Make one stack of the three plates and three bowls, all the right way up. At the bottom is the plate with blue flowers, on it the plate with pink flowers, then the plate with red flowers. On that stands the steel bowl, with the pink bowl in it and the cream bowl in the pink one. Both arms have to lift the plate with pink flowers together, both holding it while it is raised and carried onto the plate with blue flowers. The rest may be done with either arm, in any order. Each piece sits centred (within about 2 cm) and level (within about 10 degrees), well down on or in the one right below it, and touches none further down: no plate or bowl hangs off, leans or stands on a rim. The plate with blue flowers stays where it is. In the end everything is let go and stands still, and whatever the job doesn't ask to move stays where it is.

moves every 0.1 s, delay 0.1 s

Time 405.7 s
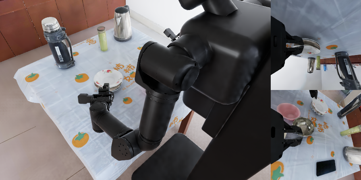C548 R539710497446583513560527576012e644624462 L458714447497550587498413550005e503652327

L502504503e492497497
L501502501
hold
hold
hold
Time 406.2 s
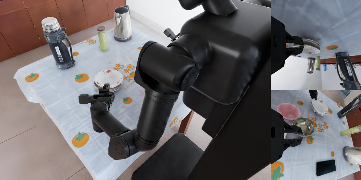C548 R539710497446583513560527576012e644624462 L458715448497550587499413550005e502651326

hold
R500500500500500500519 L501500499500500500514
R500500500500500500519 L501500498500500500509
R498502501500500500515 L501500492499500500507
R496504501500500500506 L501503485
R494506502 L502502477
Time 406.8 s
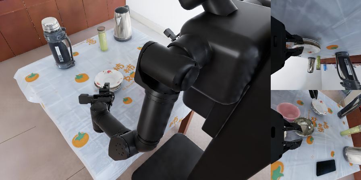C548 R539711498447584513560526576029e643625462 L458714445497550587498413550013e503651323

R494506502 L503502472
R493506502 L503493474
R493507502 L502484478
R492507502 L502479477
R493506502 L502482475
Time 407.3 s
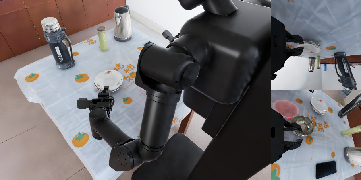C548 R537715499447584513560526576029e641627462 L459708435497550587498413550013e505649314

R493505502 L503486477
R494505501 L503490480
R495504501 L502493483
R496503501 L501496485
R496502501 L502497488
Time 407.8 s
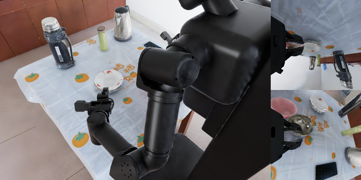C548 R535717499447584513560526576029e638629462 L460702426497550587498413550013e508646306

R496501501 L502497490
R496501501 L501498491
R497501501 L501498491
R497502500 L501498492
R497502500 L501497492
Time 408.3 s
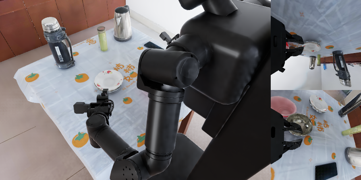C548 R534718500447584513560526576029e637629462 L460700423497550587498413550013e509644303

R498501500 L501499494
R498500500 L501501497
L501502498
hold
hold
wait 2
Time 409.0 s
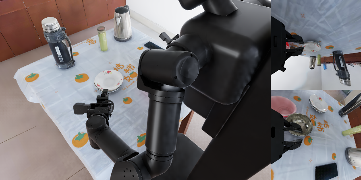C548 R534718500447584513560526576029e637630462 L461700421497550587498413550013e509644302

hold
hold
R500500500500500500471
R500500500500500500471
R500500500500500500479
R500500500500500500495
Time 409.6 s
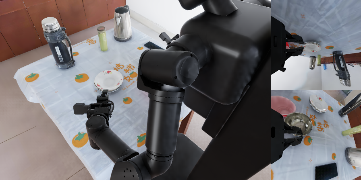C548 R533718500446583513560526576006e637630462 L461700421497550586498414550013e509644302

R500500500500500500495
R500500500500500500495
R495490506
R490481512
R479470516
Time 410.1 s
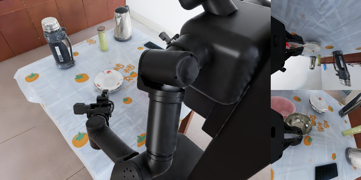C548 R531714502447584512560526576006e634629463 L461700421497550586498414550013e509644302

R472465516
R479476510
R490489507
hold
hold
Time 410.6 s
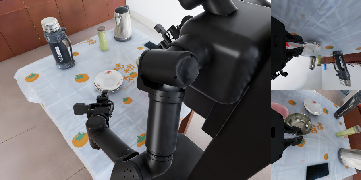C548 R525707505446583513560527576006e629629466 L461700421497550586498414550013e509644302

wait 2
R493488497
R487477494
R474475490501499500495
R468482488
R465486485
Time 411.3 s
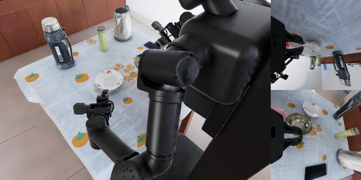C548 R516699500448584513560525576006e623631467 L461700421497550586498414550013e509644302

R465490485
R465493485
R464495483500500500495
R464496484e466511492
R463497483
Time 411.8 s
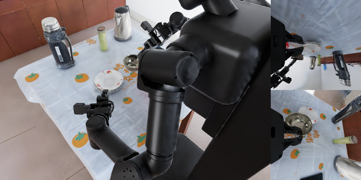C548 R502698494449585514560524576006e610635465 L461700421497550586498414550013e509644302

R463497483
R464498483501500500495
R464499484
R464499483
R464502484
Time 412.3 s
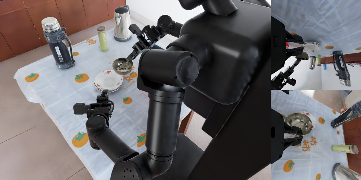C548 R484698486449585515561523576006e593637461 L461700421497550586498414550013e509644302

R464504484500500500495
R465505483
R469509485500499499495
R475513488
R480513491
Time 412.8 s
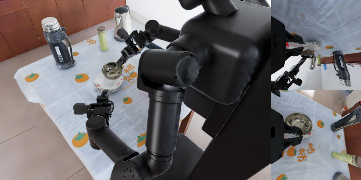C548 R470703479450585515560522577006e582636458 L461700421497550586498414550013e509644302

R485511493
R489507495e493493505
R495507497e498494507
R500508504
R502510504
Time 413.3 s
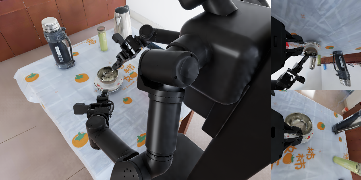C548 R466708477450585515560522577006e577634458 L461700421497550586498414550013e509644302

R501509502
R500508500
R499507499
R499507499e500496506
R500505500e501495508
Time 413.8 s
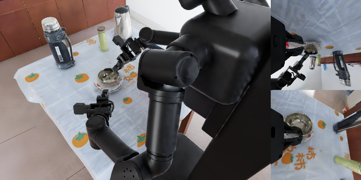C548 R465711476450585514560523576006e576634458 L461700421497550586498414550013e509644302

R502502504
R501500504
hold
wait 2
R501500501501501500525
R501499501501500500525
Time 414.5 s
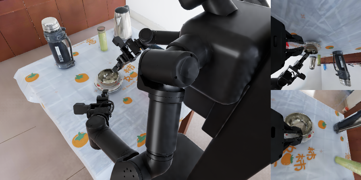C548 R466711477450585516561522577008e577632460 L461700421497550586498414550013e509644302

R502489501500500500521
R505479504500500500510
R513475505500499500500
R523478504499498500500e526498516
R533488502497497500500e534498517
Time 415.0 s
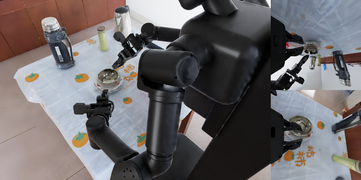C548 R470702478449585513559523577030e583632463 L461700421497550586498414550013e509644302

R539496502496494500500
R538500500496494499500
R537501500496495499500
R537502497495494500500
R539504498495494500500
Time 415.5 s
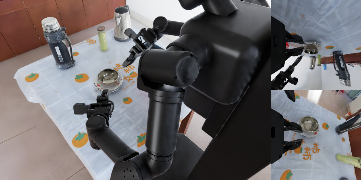C548 R489701477448586499550531581030e600630470 L461700421497550586498414550013e509644302

R539504498495494500500
R539505497495493500500
R538506498495494499500
R539506498495494499500
R539506497495494500500
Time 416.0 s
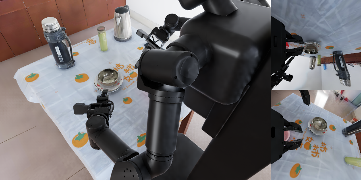C548 R507702474448584483539540583030e614626474 L461700421497550586498414550013e509644302

R539507498496494499500e525494500
R539508497495494499500e523494499
R535508495495494500500
R534509497496494499500
R524506497497496499500
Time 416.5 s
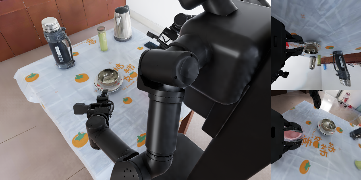C548 R523705473451582471530548583030e624622474 L461700421497550586498414550013e509644302

R518508497
R515510495499498499500
R515511494498498499500
R512508497
R510508498500499500500
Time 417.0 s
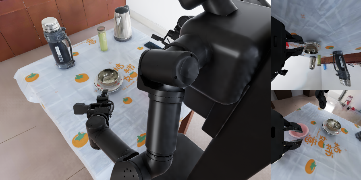C548 R530709472452582468529549582030e628621474 L461700421497550586498414550013e509644302

R508507497
R507506496499499500500
R507505497
R507505498499499499500
R506505499
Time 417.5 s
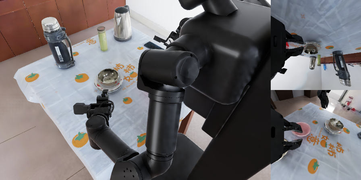C548 R533711471452581466527551582030e630620474 L461700421497550586498414550013e509644302

R504503499
hold
hold
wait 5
R498505498
R496509496
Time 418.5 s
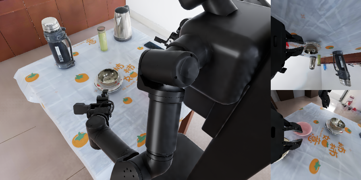C548 R533712471453581466527550582030e630620474 L461700421497550586498414550013e509644302

R495510494
R496508494
R496507496
R497507496
R497507496
